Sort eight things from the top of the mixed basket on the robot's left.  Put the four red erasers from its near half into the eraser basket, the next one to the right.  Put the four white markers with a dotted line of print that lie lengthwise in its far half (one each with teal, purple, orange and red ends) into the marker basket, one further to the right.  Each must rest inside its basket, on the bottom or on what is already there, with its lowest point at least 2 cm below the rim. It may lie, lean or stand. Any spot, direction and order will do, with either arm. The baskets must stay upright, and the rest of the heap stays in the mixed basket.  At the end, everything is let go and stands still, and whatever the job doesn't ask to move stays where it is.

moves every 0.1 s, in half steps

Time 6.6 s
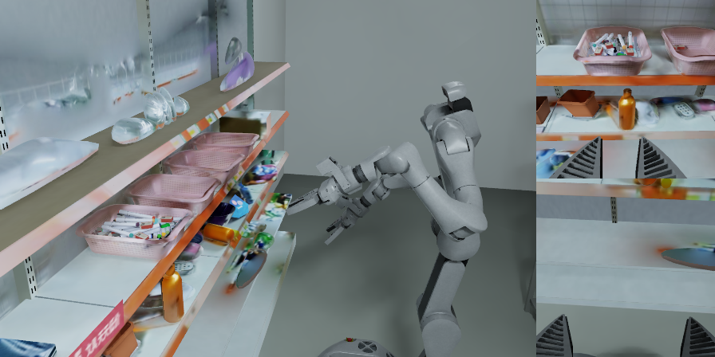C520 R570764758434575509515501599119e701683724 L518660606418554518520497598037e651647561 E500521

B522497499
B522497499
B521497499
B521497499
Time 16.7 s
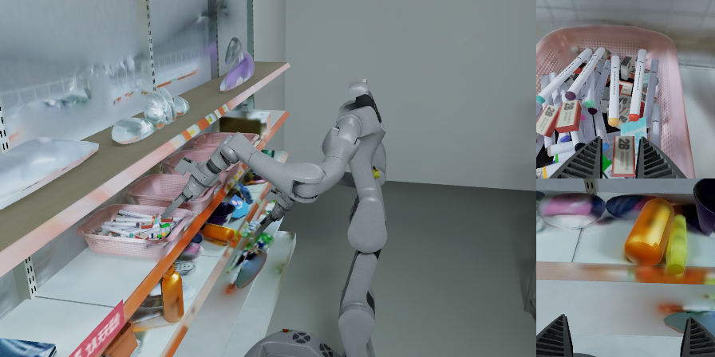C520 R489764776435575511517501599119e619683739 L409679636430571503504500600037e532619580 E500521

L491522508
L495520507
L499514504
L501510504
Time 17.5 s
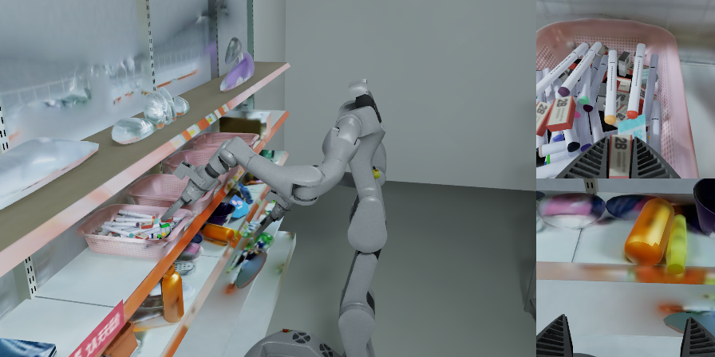C520 R489764776435575511517501599119e619683739 L408682637430571504505499600023e532620581 E500521

L500500502502500500487
L509478504
L518456507500502500490
L524446538499512506490
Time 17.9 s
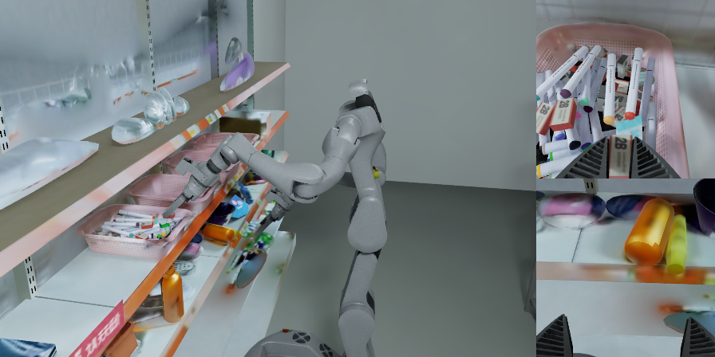C520 R489764776435575511517501599119e619683739 L410677638430571505506499600023e533618580 E500521

L532450567500520512490
L537468576502522510490
L535482566502518508490
L519490535501510504490e508518498
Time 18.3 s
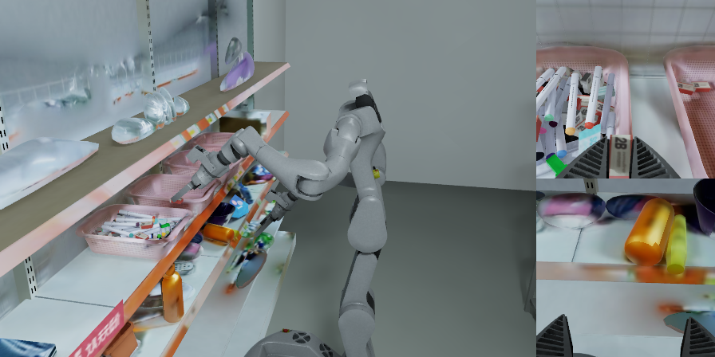C520 R489764776435575511517501599119e619683739 L416669651426566516519498598023e536616579 E500521

L508502511e500520500
L502504502
hold
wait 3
L496484529500508502490
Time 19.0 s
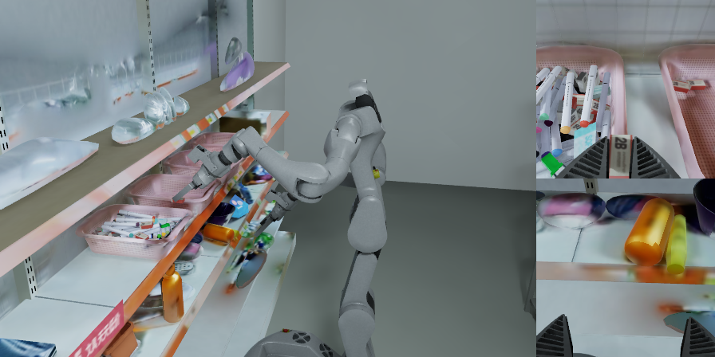C520 R489764776435575511517501599119e619683739 L417670653427566517521498598023e535618579 E500521

L492468561501516504490
L494466583503522506490
L500474592504524507490
L507492598503526506490
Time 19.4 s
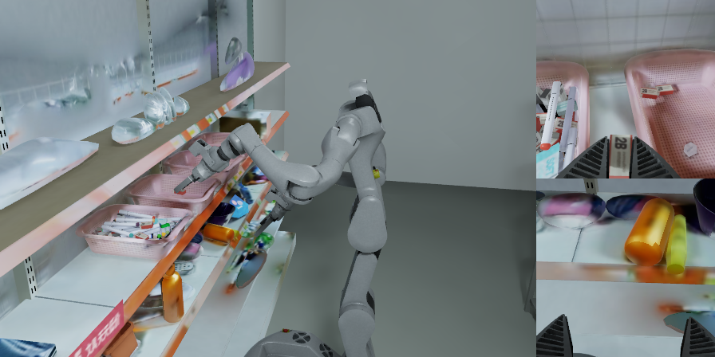C520 R489764776435575511517501599119e619683739 L416667668428564528535498594023e529622582 E500521

L513496608503528504490
L511492610503528504490
L507488611505528505490
L505496607505528505490
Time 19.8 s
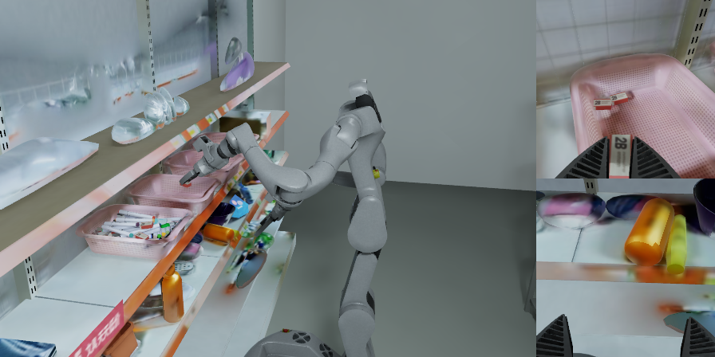C520 R489764776435575511517501599119e619683739 L418667689433561542552498585023e521627588 E500521

L504510605503526504490e458516535
L484514593502516500490e446506545
L456504578502508500490
L432514560500498498490
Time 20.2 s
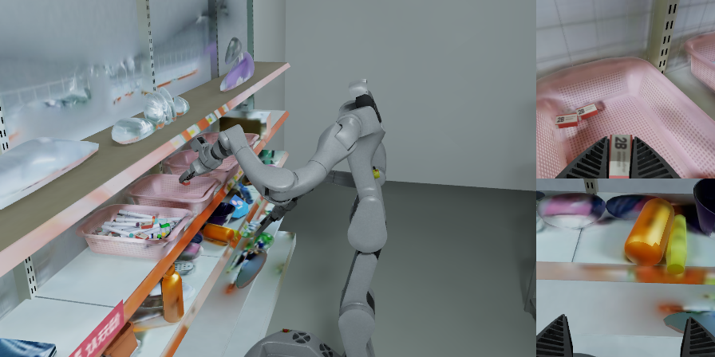C520 R489764776435575511517501599119e619683739 L412672705438562548560498580023e510630598 E500521

L424534548497492494490
L418542541496488493490
L416542537496488493490
L419556534497488494490
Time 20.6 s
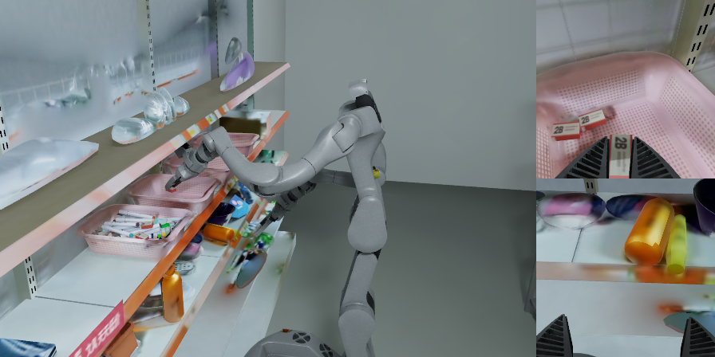C520 R489764776435575511517501599119e619683739 L398682710437566541553499585023e500631611 E500521

L426566537499486494490
L448562535501492494490
L465552531502496498490
L479528518
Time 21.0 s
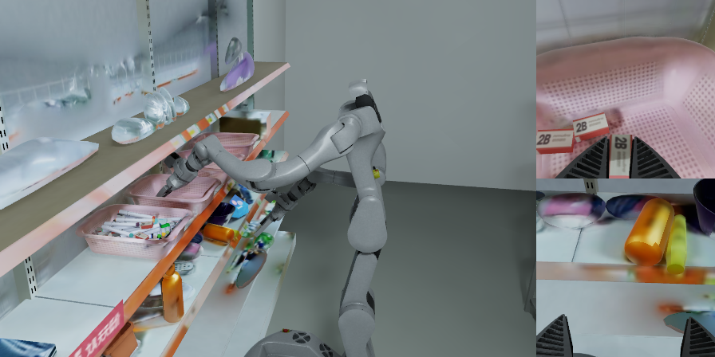C520 R489764776435575511517501599119e619683739 L386696716437569535547498588023e495631624 E500521

L493512514
L498502509500502500514
L499498506500502500514
L499496504500500500511
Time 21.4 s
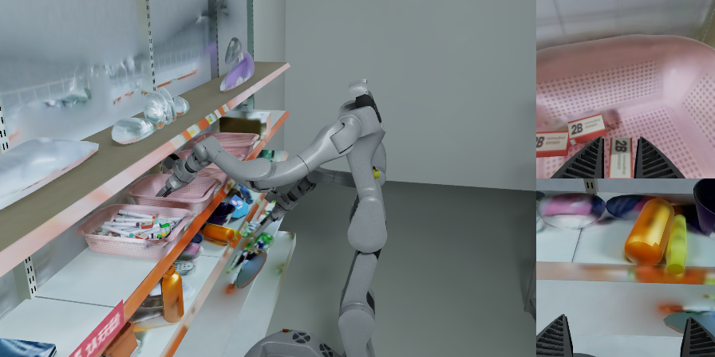C520 R489764776435575511517501599119e619683739 L385697717437569535547498588035e494631625 E500521

hold
hold
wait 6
L519484492
L539468482502502502500
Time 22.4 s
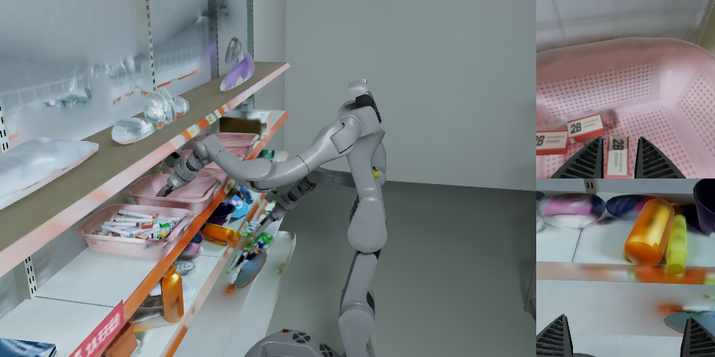C520 R489764776435575511517501599119e619683739 L387694717437569536548498588035e495632623 E500521

L562448474503504506500
L581438466504506507500
L597436465504508509500
L604444459504510509500
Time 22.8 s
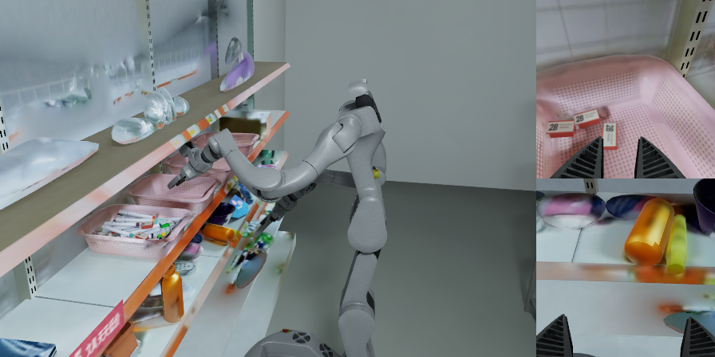C520 R489764776435575511517501599119e619683739 L404679712435563542552497585035e504634608 E500521

L603462441504508507500
L597476422504502507500
L544488393501494506500
L500500374498488502500
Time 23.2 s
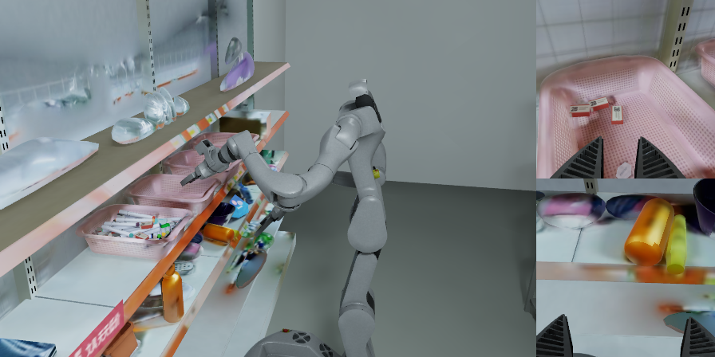C520 R489764776435575511517501598119e619683739 L417671695432558544552497585035e520632590 E500521

L471502363498482498500
L465508366497480496500
L463506365497478496500
L467506364497476494500e539488478
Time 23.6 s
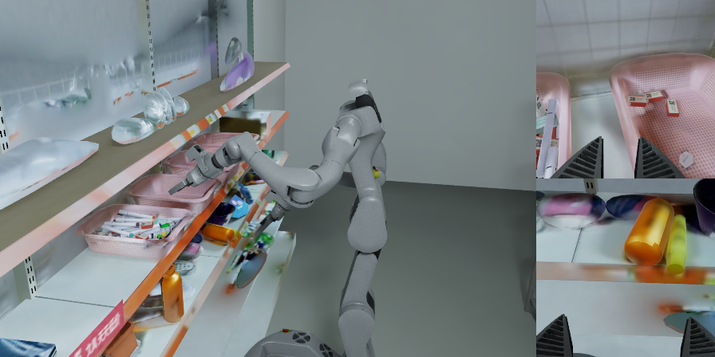C520 R489764776435575511517501598119e619683739 L410670668427559533539498592035e530624582 E500521

L469504365496474493500e528502486
L476512370498476490500
L477504372500474490500
L476502370500470488500e504498497
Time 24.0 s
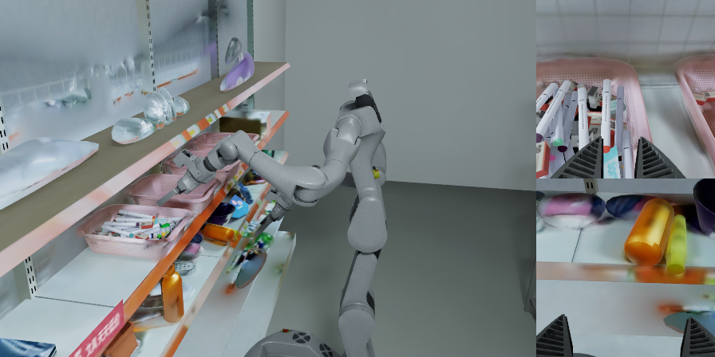C520 R489764776435575511517501598119e619683739 L404670641426565518521497598035e534622580 E500521

L478504378506466487500e494506503
L482506398513464485500
L488510417514466487500
L489510435513470491500
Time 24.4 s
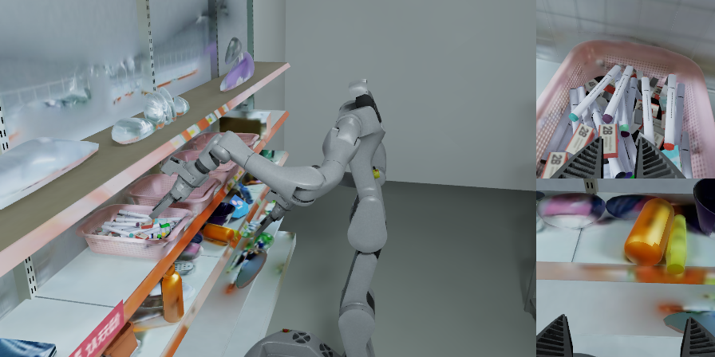C520 R489764776435575511517501598119e619683739 L402673621430571506497488599035e533622580 E500521

L493506467507484496500
L496502491
hold
hold
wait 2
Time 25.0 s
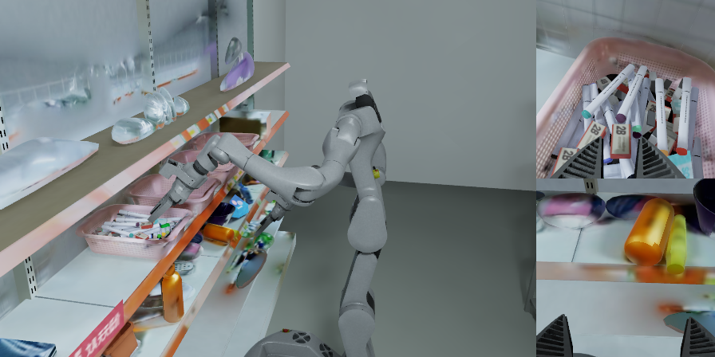C520 R489764776435575511517501598119e619683739 L402674619431572505492486599035e533623580 E500521

hold
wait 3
L482510502
L464522503
L468522504
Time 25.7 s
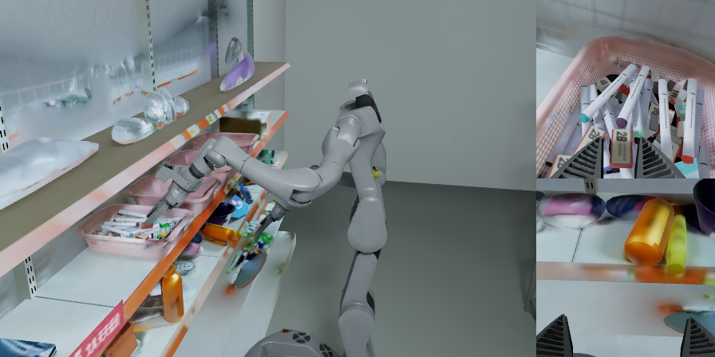C520 R489764776435575511517501598119e619683739 L397677619431572504492486599035e530624582 E500521

L478516504
L488518502e493494504
L494516501e494490501
L495502493
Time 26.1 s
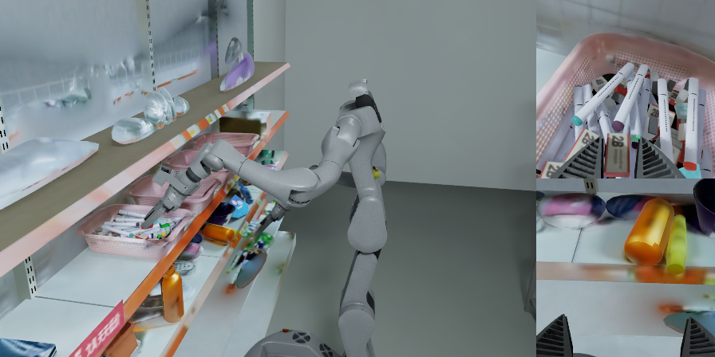C520 R489764776435575511517501598119e619683739 L395680620431572505493486599035e529624582 E500521

L497500494
L499502496498500498474
L498500498498500498474
L500500498500500500488
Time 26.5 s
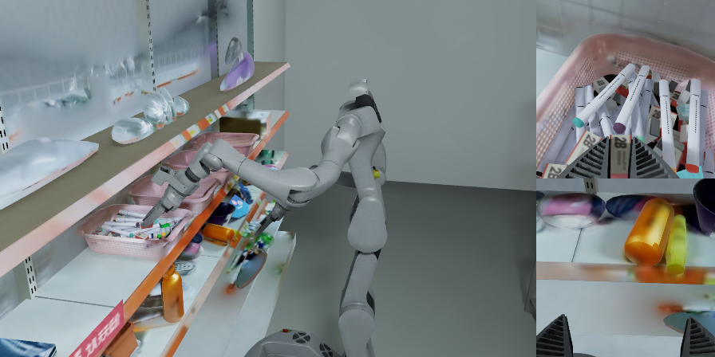C520 R489764776435575511517501598119e619683739 L395680620431572505492486599020e528624583 E500521

L502500498500500500490
L502502498498500500490
L500500500500500500490
L511484502498502500490
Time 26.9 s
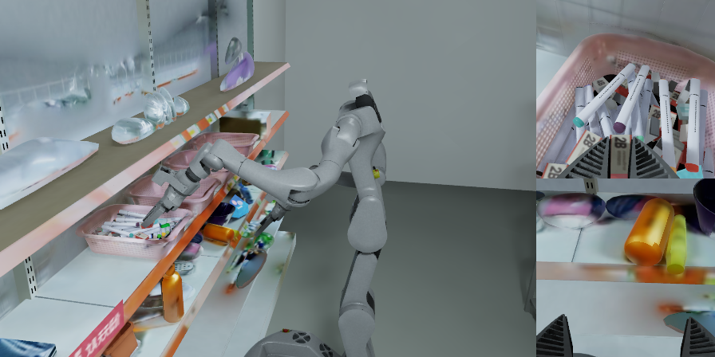C520 R489764776435575511517501598119e619683739 L395680619431572505492486599020e529624582 E500521

L524466506498504502490
L534472536495514507490
L538494560492522510490
L537500574490526510490
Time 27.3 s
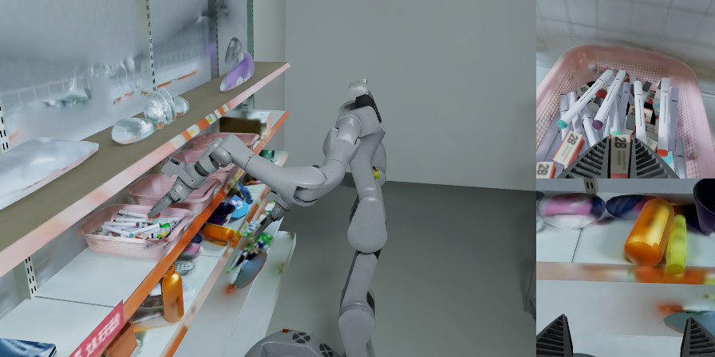C520 R489764776435575511517501598119e619683739 L401674628427568510504490599020e534622580 E500521

L534496579490526512490e518530497
L528482578491526514490e510536500
L531486584492526510490
L518490551495516505490
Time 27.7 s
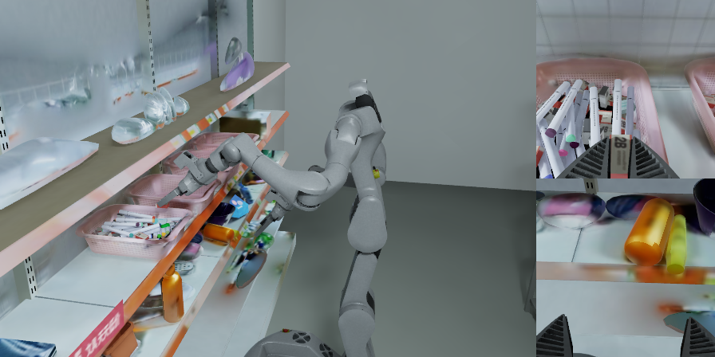C520 R489764776435575511517501598119e619683739 L405670642424562518521497598020e536626579 E500521

L507494517
hold
hold
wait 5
L500490531500506502490
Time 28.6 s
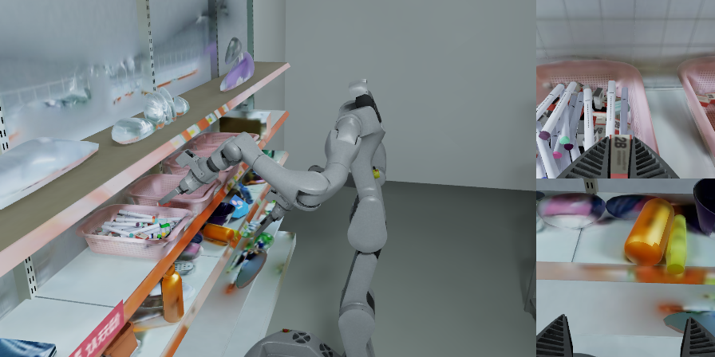C520 R489764776435575511517501598119e619683739 L406669644424562519523498597020e536626580 E500521

L500480561500512502490
L507482597503520504490
L513484620503526506490
L522494632503526504490
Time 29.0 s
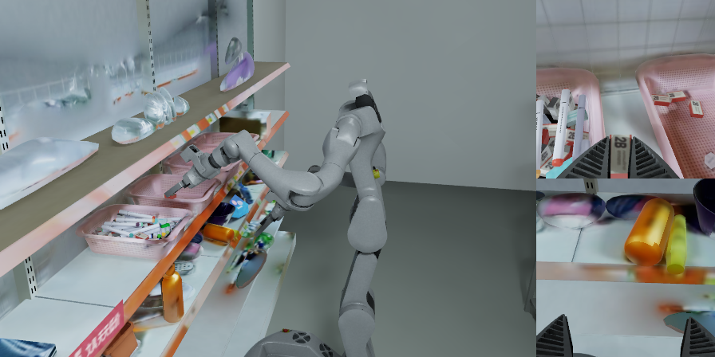C520 R489764776435575511517501599119e619683739 L409669664427561531537498593020e530628583 E500521

L525490636503524504490
L526482633503520506490
L531482635503520504490
L535484636502518502490
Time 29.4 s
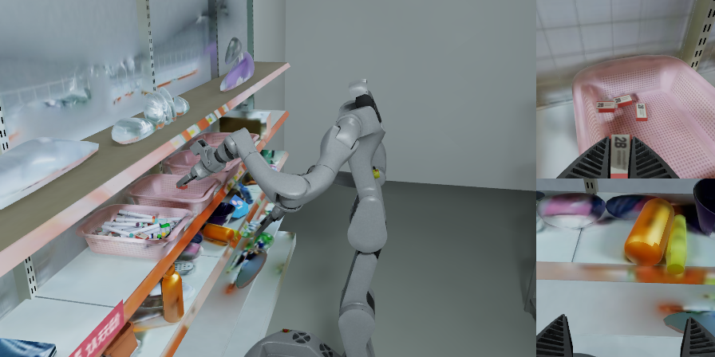C520 R489764776435575511517501599119e619683739 L415669690431560541550498587020e520633591 E500521

L537482637502516502490
L512492632500514502490e431496565
L486502625500510498490e425486574
L439508583500500498490
